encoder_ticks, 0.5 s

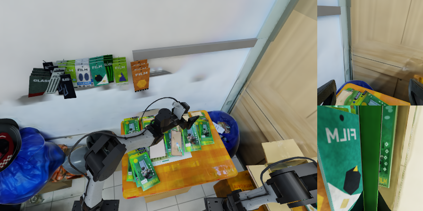R joints -81 95 41 9 2 -87, 56 -713 57, 7 -71 -70, 6 -70 71, 8. L joints -47 116 76 38 13 -5, 383 -152 246, 50 -87 -2, -86 -50 9, 79. Camera -84 39 869, 63 -3 -77, -2 -100 2
1124,3124,2516,2149,2073,1056,8,1517,3362,2911,2485,2199,1994,79

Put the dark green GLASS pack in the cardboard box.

1121,3130,2510,2154,2072,1048,2,1517,3362,2911,2485,2199,1994,79
